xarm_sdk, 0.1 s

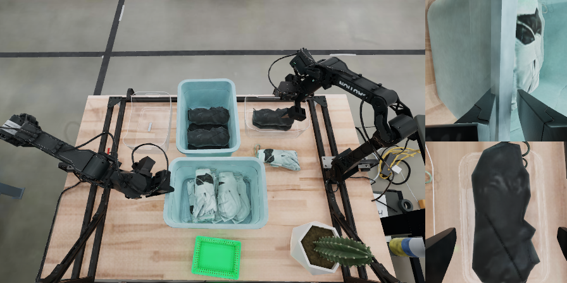R 248 -262 140, 0 38 -92, 100 -5 -2, 80. L -88 159 174, 0 -70 -72, 0 -72 70, 15. Camera -260 7 934, 41 1 -91, 0 -100 -1
right.set_servo_cartesian([248.3, -262.2, 139.7, -178.8, -22.5, 86.4])
right.set_gripper_position(842)
left.set_servo_cartesian([-87.9, 159.0, 174.3, 135.9, 0.3, -0.1])
left.set_gripper_position(164)

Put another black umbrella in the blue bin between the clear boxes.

right.set_servo_cartesian([247.7, -260.9, 137.0, -178.7, -22.5, 86.3])
right.set_gripper_position(849)
left.set_servo_cartesian([-87.9, 159.0, 174.4, 136.0, 0.3, -0.1])
left.set_gripper_position(0)
